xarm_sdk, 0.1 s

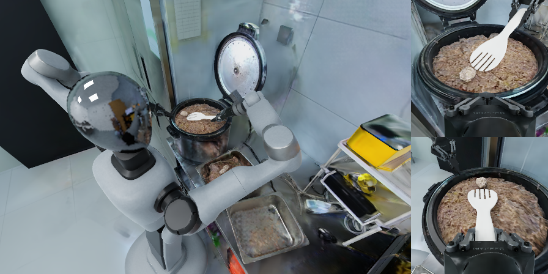R 513 117 324, -12 72 -69, 98 18 1, 34. L 387 344 289, 62 -49 -60, -63 -78 -1, 0. Camera -105 -402 1019, 50 47 -73, 68 -73 0
right.set_servo_cartesian([513.4, 117.0, 323.8, 179.5, -46.5, 100.6])
right.set_gripper_position(283)
left.set_servo_cartesian([387.5, 344.5, 288.7, -178.8, -52.8, -39.8])
left.set_gripper_position(0)

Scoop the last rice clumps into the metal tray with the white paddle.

right.set_servo_cartesian([508.5, 136.8, 322.8, 179.6, -46.6, 100.6])
right.set_gripper_position(0)
left.set_servo_cartesian([384.5, 344.7, 283.8, -179.7, -52.1, -38.9])
